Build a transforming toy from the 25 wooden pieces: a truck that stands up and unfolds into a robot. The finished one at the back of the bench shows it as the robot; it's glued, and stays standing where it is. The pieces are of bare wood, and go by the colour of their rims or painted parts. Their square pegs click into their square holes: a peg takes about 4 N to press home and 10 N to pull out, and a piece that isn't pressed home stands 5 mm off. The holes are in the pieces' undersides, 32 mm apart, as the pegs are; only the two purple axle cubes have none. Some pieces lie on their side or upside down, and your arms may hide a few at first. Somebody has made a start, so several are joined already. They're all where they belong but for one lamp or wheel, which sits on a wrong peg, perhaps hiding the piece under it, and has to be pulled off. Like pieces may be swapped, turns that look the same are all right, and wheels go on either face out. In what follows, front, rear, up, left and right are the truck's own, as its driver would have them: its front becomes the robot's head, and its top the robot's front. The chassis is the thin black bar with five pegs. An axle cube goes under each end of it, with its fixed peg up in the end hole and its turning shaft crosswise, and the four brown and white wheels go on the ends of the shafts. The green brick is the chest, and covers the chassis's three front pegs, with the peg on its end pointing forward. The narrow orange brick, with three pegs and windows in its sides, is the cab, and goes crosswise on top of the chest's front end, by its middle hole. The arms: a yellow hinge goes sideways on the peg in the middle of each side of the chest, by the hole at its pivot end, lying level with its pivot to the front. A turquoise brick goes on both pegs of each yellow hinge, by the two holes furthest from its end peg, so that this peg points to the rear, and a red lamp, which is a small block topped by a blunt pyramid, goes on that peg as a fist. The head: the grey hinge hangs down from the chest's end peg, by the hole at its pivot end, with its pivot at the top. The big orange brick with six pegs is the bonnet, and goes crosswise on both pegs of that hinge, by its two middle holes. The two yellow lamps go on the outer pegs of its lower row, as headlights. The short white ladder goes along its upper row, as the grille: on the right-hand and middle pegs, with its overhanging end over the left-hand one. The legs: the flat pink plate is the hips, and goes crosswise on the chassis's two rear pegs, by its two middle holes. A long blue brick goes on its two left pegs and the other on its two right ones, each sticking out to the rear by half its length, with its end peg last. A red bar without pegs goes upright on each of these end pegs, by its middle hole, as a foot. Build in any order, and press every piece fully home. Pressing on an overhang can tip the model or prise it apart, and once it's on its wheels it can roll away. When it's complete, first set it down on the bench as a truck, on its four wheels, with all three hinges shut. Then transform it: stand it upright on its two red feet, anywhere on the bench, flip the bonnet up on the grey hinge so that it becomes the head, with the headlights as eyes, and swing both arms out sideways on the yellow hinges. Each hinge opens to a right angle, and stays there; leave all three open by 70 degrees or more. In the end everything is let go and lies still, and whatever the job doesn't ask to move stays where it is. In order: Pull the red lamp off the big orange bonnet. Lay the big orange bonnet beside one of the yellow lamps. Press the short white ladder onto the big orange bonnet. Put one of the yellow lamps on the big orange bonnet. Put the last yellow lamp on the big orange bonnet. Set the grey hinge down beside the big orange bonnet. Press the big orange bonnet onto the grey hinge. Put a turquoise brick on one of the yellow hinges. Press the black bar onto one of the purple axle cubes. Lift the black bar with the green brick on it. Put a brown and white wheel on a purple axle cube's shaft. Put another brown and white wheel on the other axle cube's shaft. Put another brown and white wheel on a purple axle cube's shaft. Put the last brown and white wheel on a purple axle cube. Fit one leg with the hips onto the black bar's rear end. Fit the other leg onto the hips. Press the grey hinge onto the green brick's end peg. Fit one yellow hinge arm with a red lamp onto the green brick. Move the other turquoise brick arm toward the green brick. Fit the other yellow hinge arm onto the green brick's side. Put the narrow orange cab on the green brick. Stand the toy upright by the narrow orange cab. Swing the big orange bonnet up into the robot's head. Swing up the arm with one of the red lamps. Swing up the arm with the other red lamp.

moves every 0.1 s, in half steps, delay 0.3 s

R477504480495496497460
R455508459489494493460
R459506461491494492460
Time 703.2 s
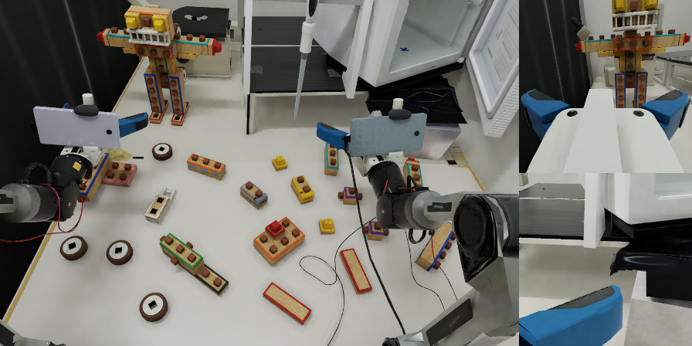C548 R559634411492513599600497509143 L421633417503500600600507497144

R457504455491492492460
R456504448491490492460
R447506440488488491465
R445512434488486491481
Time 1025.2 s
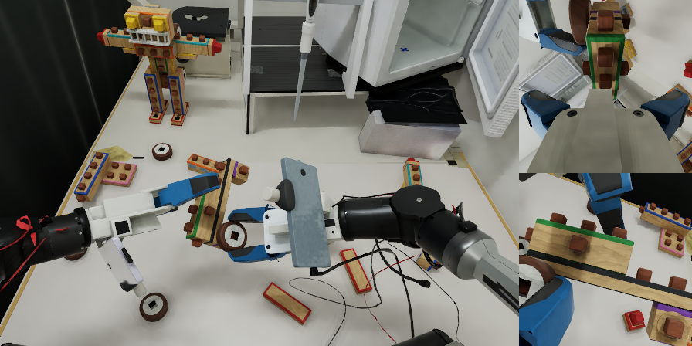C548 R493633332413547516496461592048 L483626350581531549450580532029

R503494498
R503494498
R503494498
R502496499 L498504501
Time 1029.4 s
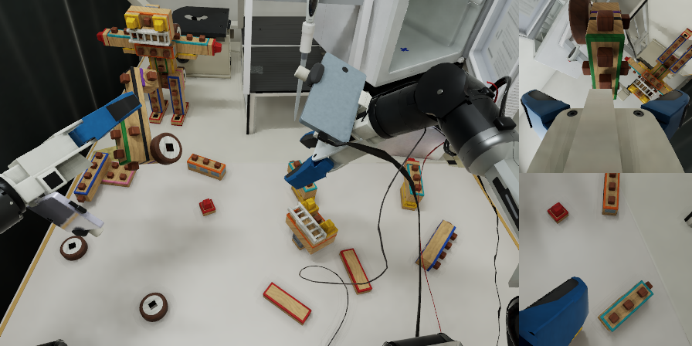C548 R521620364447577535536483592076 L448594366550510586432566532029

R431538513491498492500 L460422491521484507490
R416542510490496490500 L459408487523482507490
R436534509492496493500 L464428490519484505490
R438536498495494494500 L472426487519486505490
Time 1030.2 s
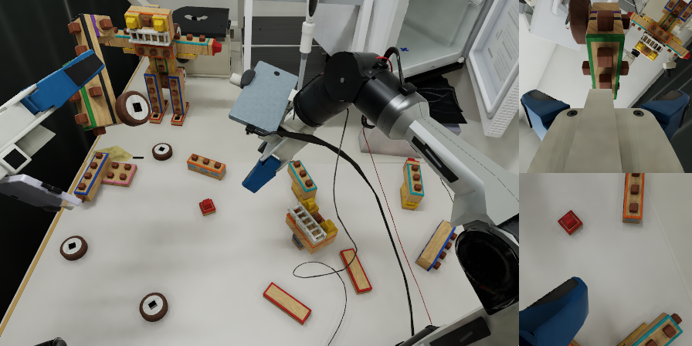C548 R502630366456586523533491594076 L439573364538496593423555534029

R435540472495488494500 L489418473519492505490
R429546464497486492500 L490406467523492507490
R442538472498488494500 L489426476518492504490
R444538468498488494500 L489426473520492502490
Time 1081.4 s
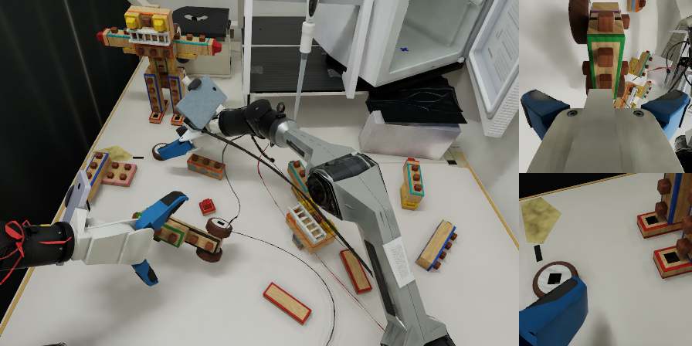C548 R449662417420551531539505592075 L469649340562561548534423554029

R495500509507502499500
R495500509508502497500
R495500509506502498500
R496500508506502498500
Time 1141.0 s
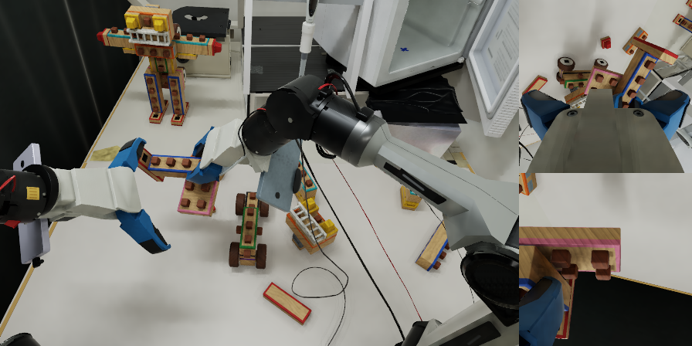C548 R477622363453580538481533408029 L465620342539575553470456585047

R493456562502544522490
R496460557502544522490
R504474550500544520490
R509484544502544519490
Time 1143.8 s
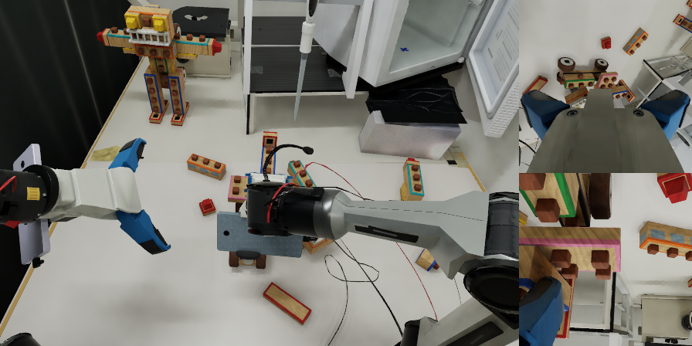C548 R511645373505571570400501507029 L465620342539575553470456585047

R505504509509498495490
R505500509508496494490
R502496509507494492490
R502496509507494492490
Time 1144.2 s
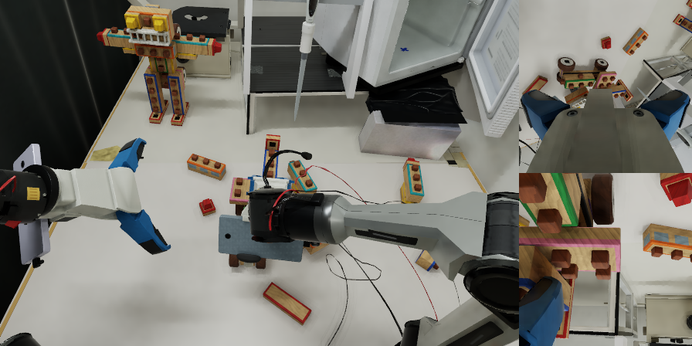C548 R512646373505571570400499508029 L465620342539575553470456585047

R500494510507494492490
R500494510507494492490
R500494510507494492490
R501496507505496493490
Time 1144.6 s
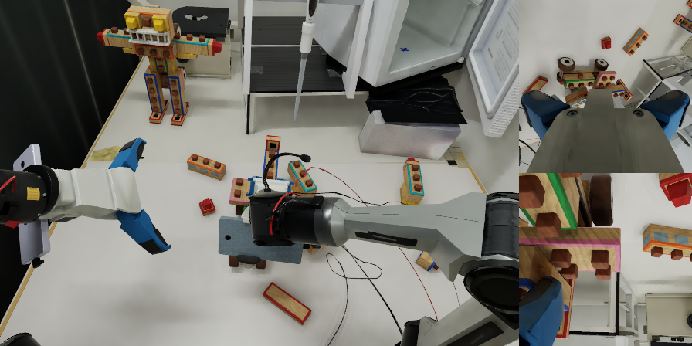C548 R512647373505570571400498509029 L465620342539575553470456585047

R501498504
hold
hold
hold
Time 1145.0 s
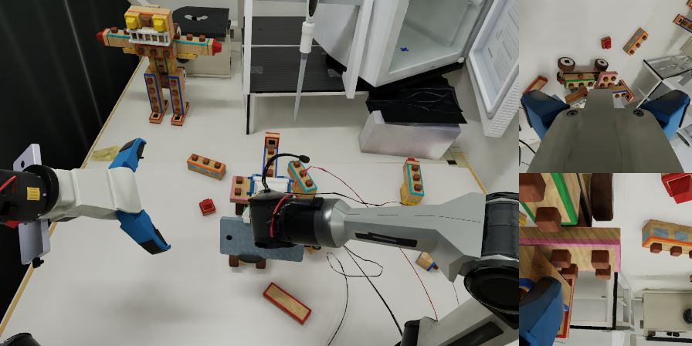C548 R512646374505568573400500506029 L465620342539575553470456585047

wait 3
R500504497
R498508491500500497490
R499506493
R504508492
R508510491
R508512491
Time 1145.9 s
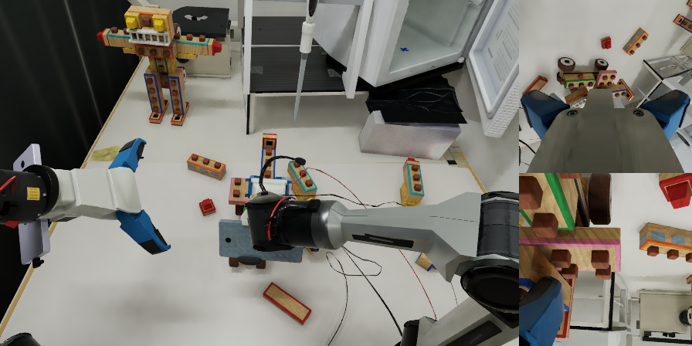C548 R511647373505568573400502505029 L465620342539575553470456585047

R508508494
R509502498
R507500499
R507500499
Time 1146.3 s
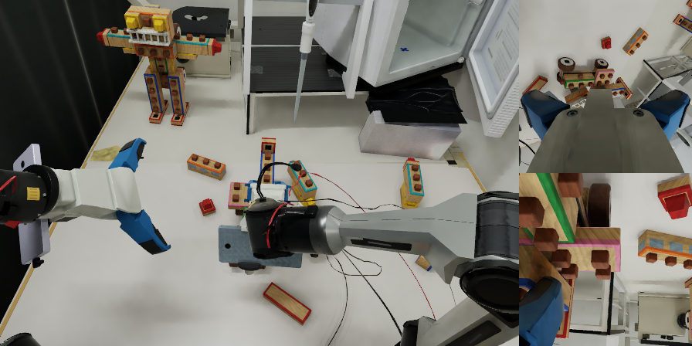C548 R511649372505568573400502504029 L465620342539575553470456585047

R507500499
R506500501
R506500501
R506498501
hold
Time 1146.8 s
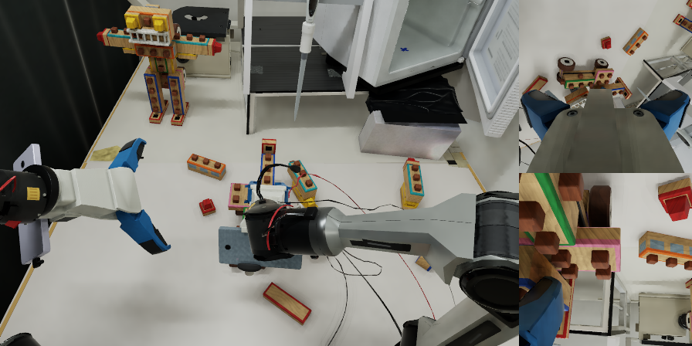C548 R511649372505568573400502505029 L465620342539575553470456585047

hold
hold
hold
R500506500
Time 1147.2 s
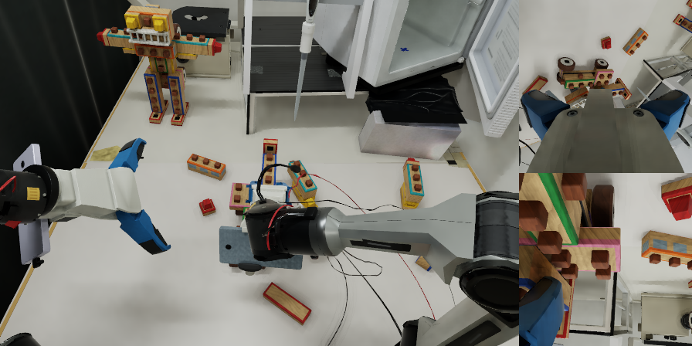C548 R512649372506568573400502506029 L465620342539575553470456585047

R500512500
R500516500
R496516501
R493512501
R493512498
R493512498
R492512496
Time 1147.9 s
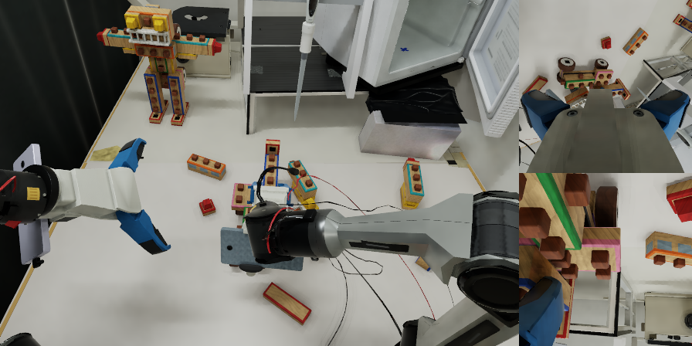C548 R513650372507567574400502507029 L465620342539575553470456585047

R492512496
R492512496
R492512496
R495510497
R496510495
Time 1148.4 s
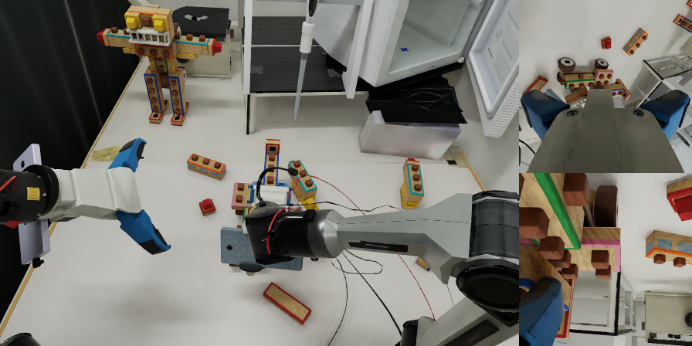C548 R513650372507567574400502507029 L465620342539575553470456585047

R498510497
R498508497
R500508497
R500508497
R500506497
R500506497
R500506497
R502506499
R502506499
R502506499
R500504497
R500504497
R500504497
R502504499
hold
R502504499
R499504498
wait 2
R499494498
R500484497
R502484499
R502486499
R500486500
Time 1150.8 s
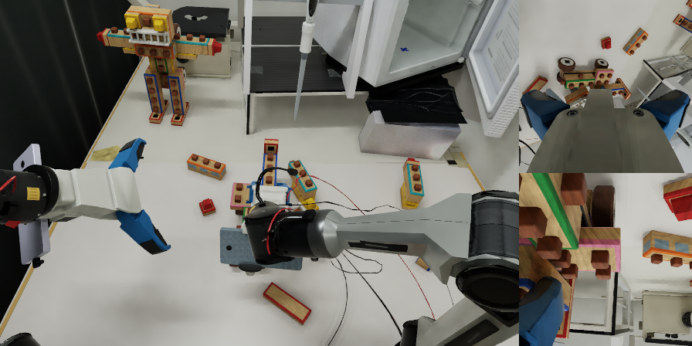C548 R512650372506567574400502506029 L465620342539575553470456585047

R500482503
R501474507
R501474507504502505490
R501476507
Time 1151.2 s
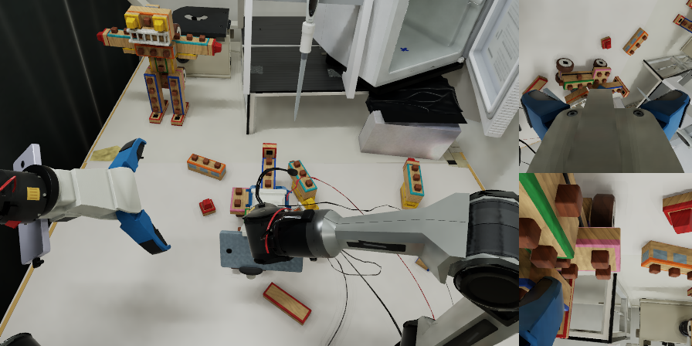C548 R512652371506569572400504505029 L465620342539575553470456585047

R499478506
R499480506
R499482506
R501482507
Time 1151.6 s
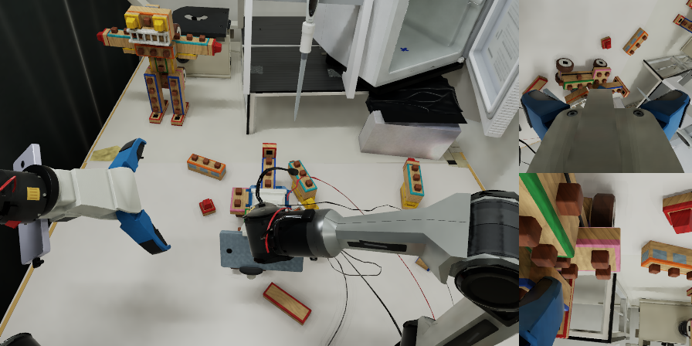C548 R512651371506569572400504504029 L465620342539575553470456585047

R499484506
R501488504
R501492504
R502496503
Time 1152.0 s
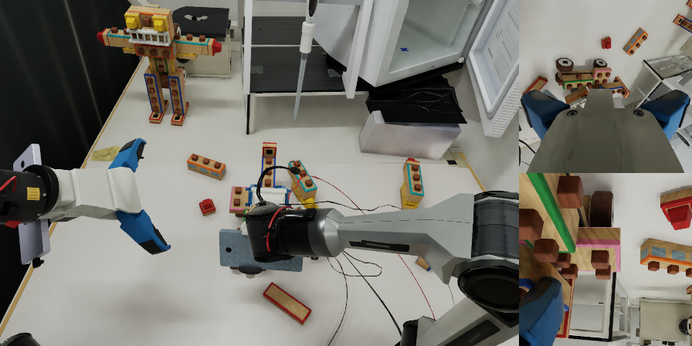C548 R512651371505569572400502505029 L465620342539575553470456585047

R502496503
hold
hold
hold
hold
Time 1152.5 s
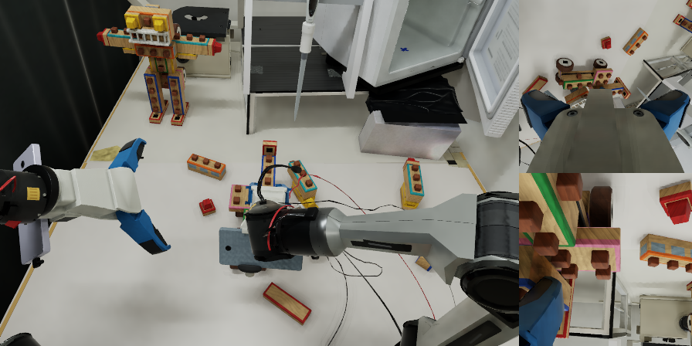C548 R512650371505569573400502505029 L465620342539575553470456585047

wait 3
R500500497
R499500493
R498500494
R499502496
R499502496
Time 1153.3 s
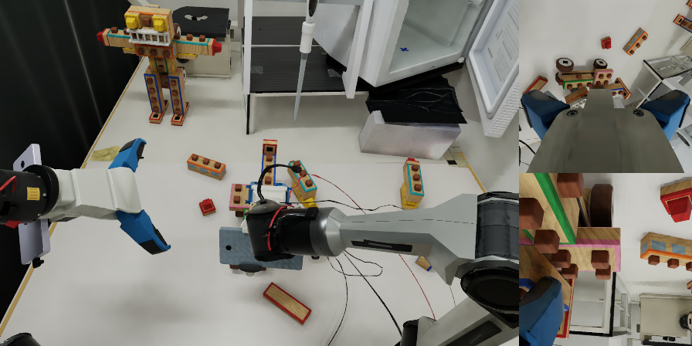C548 R512649371505568573400502505029 L465620342539575553470456585047

R499504496
R499504496
R498504497
R498504497
R500504497
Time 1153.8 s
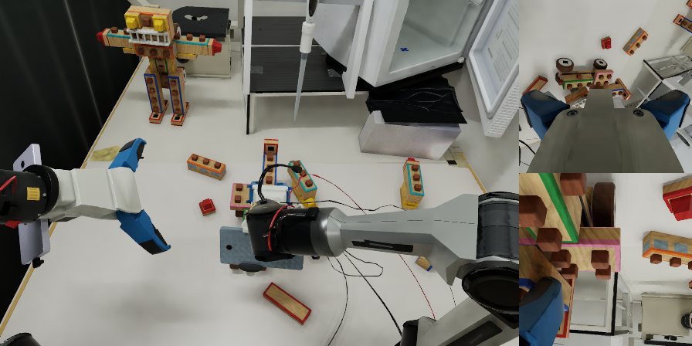C548 R512649371506568573400502506029 L465620342539575553470456585047

hold
hold
hold
R500502497500498500490
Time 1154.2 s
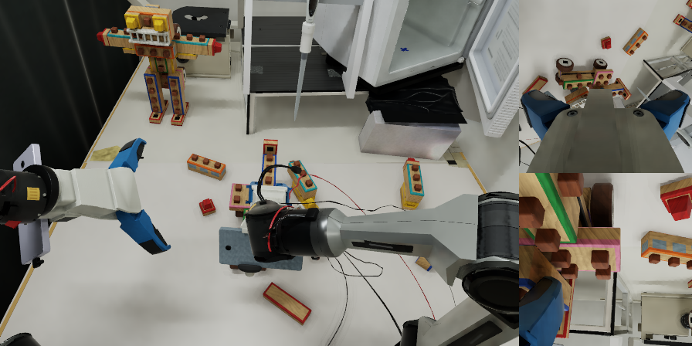C548 R512649371505568573400502506029 L465620342539575553470456585047

hold
hold
R496500498
R494500499
R496500501
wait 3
R497500500500498500490
hold
hold
